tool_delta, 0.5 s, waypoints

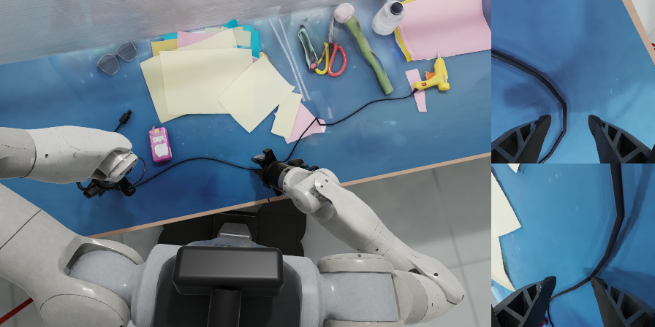R 47 893 109, -52 78 35, 28 55 -79, 40. L -388 894 51, -41 88 -23, -54 -44 -72, 39. Camera 929, 3 99 13, 100 -3 0

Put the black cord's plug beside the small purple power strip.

R525486429502499487515 L497496436507512473502
